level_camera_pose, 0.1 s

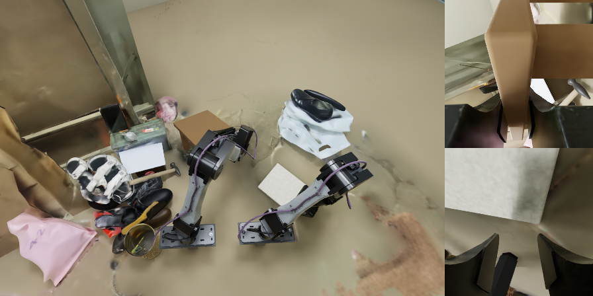R 353 1106 331, -24 95 20, 73 32 -61, 54. L -42 921 617, -50 38 78, 11 92 -38, 20. Camera 1157, 1 86 51, 100 -1 0
R588776333476595520573532439054 L489730404450538578511592462020

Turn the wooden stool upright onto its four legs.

R588776333476595520573532439056 L490726400440522577511598481000
